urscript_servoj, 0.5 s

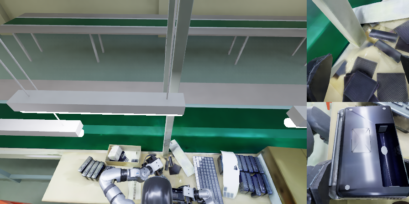R joints 17 -53 2 -18 17 -7 66, 133 -131 22, 7 82 -57, 100 -8 1, 70. L joints -80 61 -81 -35 -78 30 39, 301 -4 104, 67 -54 -50, -73 -58 -35, 79. Camera -96 22 1073, 69 2 -72, 3 -100 0
servoj([0.2949, -0.9204, 0.0422, -0.3150, 0.2890, -0.1257, 1.1564]) # right
rq_move(30) # right
servoj([-1.3972, 1.0656, -1.4076, -0.6101, -1.3597, 0.5235, 0.6782]) # left
rq_move(3) # left

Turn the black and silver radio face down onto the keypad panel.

servoj([0.3044, -0.9224, 0.0533, -0.3129, 0.2871, -0.1202, 1.1566]) # right
rq_move(0) # right
servoj([-1.3609, 0.8023, -1.3502, -0.4654, -1.7115, 0.4816, 1.0655]) # left
rq_move(0) # left
